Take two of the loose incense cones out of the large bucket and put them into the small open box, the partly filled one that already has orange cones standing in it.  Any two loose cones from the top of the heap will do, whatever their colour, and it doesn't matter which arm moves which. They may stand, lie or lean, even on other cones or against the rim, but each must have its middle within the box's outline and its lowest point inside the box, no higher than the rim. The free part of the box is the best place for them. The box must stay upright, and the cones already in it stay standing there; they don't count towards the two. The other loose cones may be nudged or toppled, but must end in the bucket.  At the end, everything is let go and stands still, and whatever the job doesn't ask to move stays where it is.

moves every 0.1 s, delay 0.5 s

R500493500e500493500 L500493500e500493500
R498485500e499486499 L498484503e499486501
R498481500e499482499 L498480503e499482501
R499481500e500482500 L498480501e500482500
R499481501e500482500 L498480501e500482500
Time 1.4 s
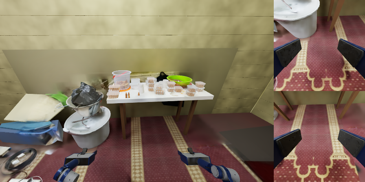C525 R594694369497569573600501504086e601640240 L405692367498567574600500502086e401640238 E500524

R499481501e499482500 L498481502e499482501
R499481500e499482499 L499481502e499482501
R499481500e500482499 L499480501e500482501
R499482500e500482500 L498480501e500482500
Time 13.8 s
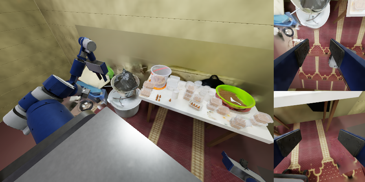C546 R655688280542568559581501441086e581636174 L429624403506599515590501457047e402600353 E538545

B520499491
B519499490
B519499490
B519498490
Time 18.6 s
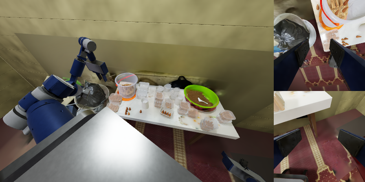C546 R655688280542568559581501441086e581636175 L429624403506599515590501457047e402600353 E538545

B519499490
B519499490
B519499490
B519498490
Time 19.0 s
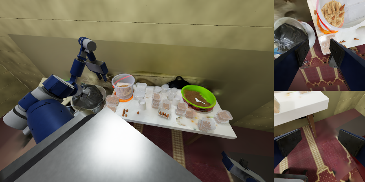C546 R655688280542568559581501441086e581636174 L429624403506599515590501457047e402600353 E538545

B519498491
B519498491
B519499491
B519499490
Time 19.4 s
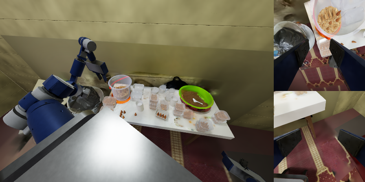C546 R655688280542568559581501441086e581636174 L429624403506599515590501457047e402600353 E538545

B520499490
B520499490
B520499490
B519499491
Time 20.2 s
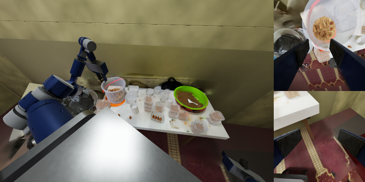C546 R655688280542568559581501441086e581636174 L429624403506599515590501457047e402600353 E538545

B514499493
B509499496
B505500498
hold
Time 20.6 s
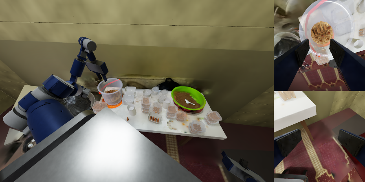C546 R655688280542568559581501441086e581636174 L429624403506599515590501457047e401600353 E538545

hold
hold
hold
L501521498497494503492
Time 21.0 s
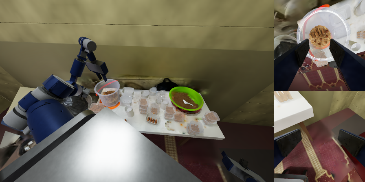C546 R655688280542568559581501441086e581636174 L429624403506599515590501457047e402600353 E538545

L502542496494487505492
L503548494493485506490
L503547495493485506492
L502540496494489504493
L501532497496492503495
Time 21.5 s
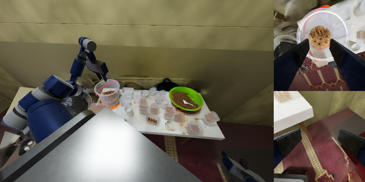C546 R655688280542568559581501441086e581636174 L429627403504599514592502460042e403602352 E538545

L500527498498495502500
L501525499
L500524499
L500524499
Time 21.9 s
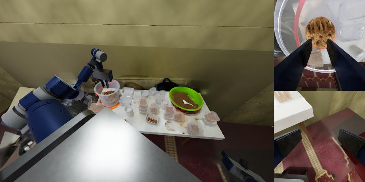C546 R655688280542568559581501441086e581636174 L430646401495600503598506479031e405608348 E538545

L500514499
L500504499
hold
hold
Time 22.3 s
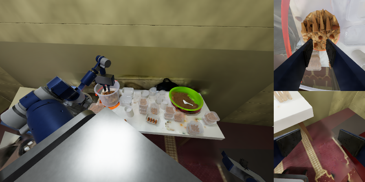C546 R655688280542568559581501441086e581636174 L430657401493600502598507484029e406612345 E538545

L500505500
L499511499
L499514499
L499514499
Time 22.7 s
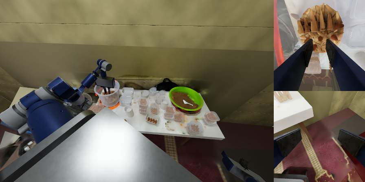C546 R655688280542568559581501441086e581636174 L430661400493600501598507484029e406614343 E538545

L500512499
L500510499
L500508500
L500507500
L500504500500500500495
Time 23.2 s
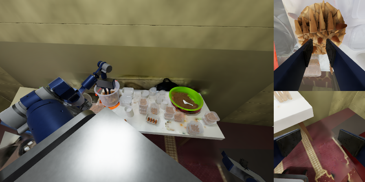C546 R655688280542568559581501441086e581636174 L430666400493600502598507484029e405615341 E538545

L500501500500500500495
L500500500500500500492
L500500500500500500492
L500500500500500500492
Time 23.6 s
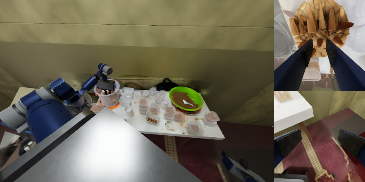C546 R655688280542568559581501441086e581636174 L430670400493600502598507484029e405616340 E538545

L500500500500500500492
L500500500500500500493
L500500500500500500495
L500499500500500500495
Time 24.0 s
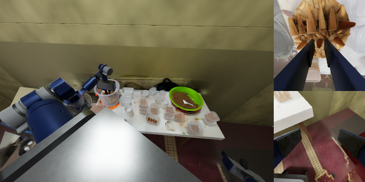C546 R655688280542568559581501441086e581636174 L430670400493600502598507484018e405616340 E538545

L500499500500500500495
L500500500500500500495
L500500500500500500506
hold
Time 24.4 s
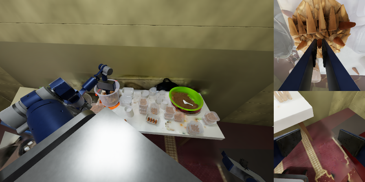C546 R655688280542568559581501441086e581636174 L430670400493600502598507484009e405616340 E538545

hold
hold
hold
L500488500
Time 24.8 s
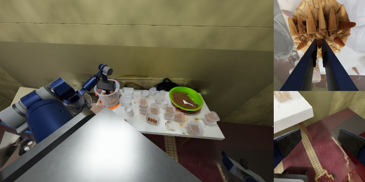C546 R655688280542568559581501441086e581636174 L430670400493600502598507484009e405616340 E538545

L500476500
L500469501
L500466501
L500456501
L500447501
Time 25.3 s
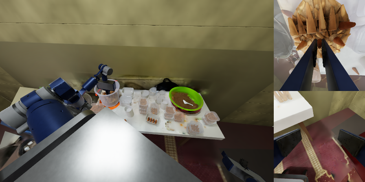C546 R655688280542568559581501441086e581636174 L430669400492600501598508484009e406615341 E538545

L504442499
L508441498
L526453490501501500500
L542465482501503501500
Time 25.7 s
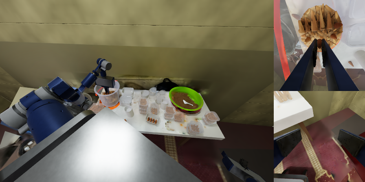C546 R655688280542568559581501441086e581636174 L430654400492600501598508483009e407611346 E538545

L553483476500505501500
L557494474500504501500e535500504
L558499473500504501500e534500501
L557499474501505501500
